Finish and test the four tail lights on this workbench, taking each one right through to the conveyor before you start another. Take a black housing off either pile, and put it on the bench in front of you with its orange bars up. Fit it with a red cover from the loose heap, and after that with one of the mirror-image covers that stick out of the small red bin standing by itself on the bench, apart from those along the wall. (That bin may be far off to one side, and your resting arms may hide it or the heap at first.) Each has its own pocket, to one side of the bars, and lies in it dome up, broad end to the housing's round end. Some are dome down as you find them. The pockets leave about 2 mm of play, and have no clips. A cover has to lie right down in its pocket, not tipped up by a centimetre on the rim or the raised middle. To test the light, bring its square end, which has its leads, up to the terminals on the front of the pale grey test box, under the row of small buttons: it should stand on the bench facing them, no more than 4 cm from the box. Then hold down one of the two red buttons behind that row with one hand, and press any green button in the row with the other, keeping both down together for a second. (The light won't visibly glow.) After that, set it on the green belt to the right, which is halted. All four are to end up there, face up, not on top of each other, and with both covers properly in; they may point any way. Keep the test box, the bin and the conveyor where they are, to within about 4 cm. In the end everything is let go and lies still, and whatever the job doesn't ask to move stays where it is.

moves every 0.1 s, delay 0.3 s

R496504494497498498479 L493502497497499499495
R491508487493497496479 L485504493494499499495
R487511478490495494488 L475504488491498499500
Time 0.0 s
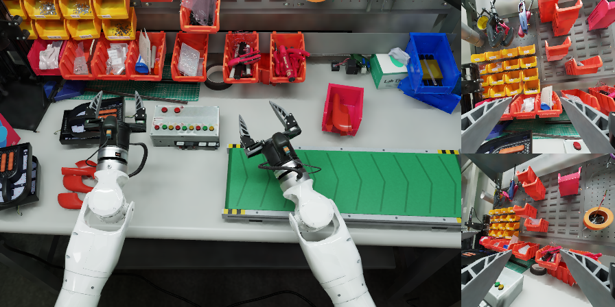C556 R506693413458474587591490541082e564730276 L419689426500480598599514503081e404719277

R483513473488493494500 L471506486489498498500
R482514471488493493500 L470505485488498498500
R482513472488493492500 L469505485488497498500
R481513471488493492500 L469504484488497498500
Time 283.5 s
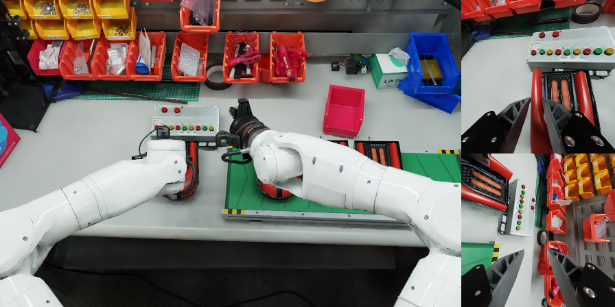C556 R492702411464553577499417556039e579643309 L443725397478579557597520509019e400651305

R495506471485506512500e512512495
R494507472486505512500
R493507472487505514500
R492509474489506515500
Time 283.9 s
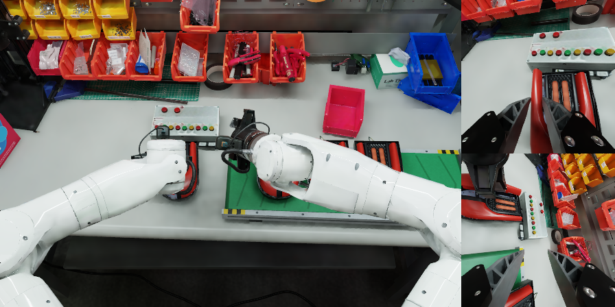C556 R491704400461563568517433572039e584645307 L442725397478579557597520509019e400650305

R491510475490507515500
R489511475490507516500 Le502494499
R488511476491507516500 Le502493499
R488512476492507516500
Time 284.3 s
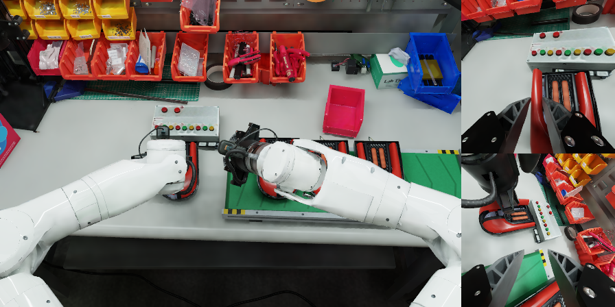C556 R489707389454566560535452580039e589652305 L442725397478579557597520509019e401650305

R488512475492506516500
R493508484494503510500
R494507487495503508500
R493505487495504510500
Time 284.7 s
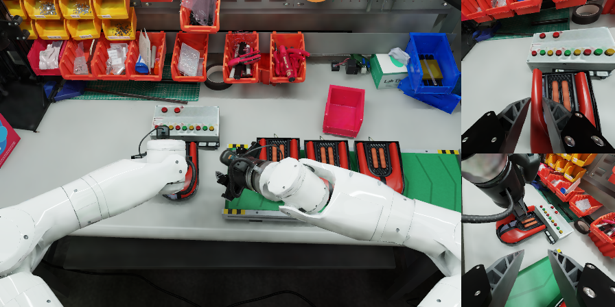C556 R485711380446561557553472580039e593660302 L442725397478579557597520509019e401648305

R493508484495504509500
R496505490497503506500
R495504491497502505500
R496503492497502505500
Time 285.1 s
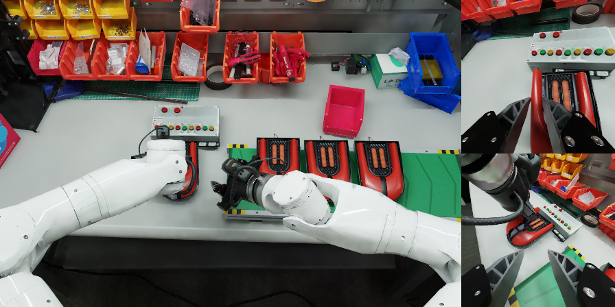C556 R482713375441558556560485578039e596664300 L442725397478579557597520509019e401648305

R496503492498501505500
R496503492498502505500
R496504492497502505500
R495504491497501505500
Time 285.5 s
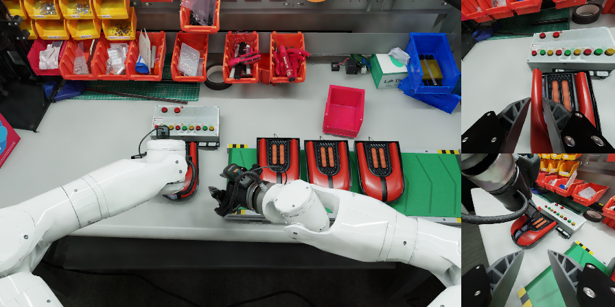C556 R481715372439555556564493577039e597667299 L442725397478579557597520509019e401648305

R498502495498501503500 Le501495499
R499501497 Le501495499
hold
hold
